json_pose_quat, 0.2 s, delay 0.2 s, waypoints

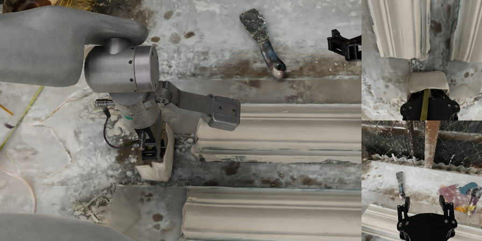R 462 -339 195, 79 18 -59, 23 -97 1, 71. L 346 -15 37, 0 0 -100, -100 -2 0, 13. Camera 3 -197 850, 43 16 -89, 7 -99 -14
{"right": {"position": [0.462, -0.339, 0.195], "rotation": [0.046, -0.884, -0.106, -0.453], "gripper": 0.071}, "left": {"position": [0.346, -0.015, 0.037], "rotation": [0.001, -0.715, 0.699, 0.001], "gripper": 0.013}}

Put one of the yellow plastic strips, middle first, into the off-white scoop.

{"left": {"position": [0.345, -0.015, 0.063], "rotation": [0.001, -0.719, 0.695, -0.003], "gripper": 0.012}}
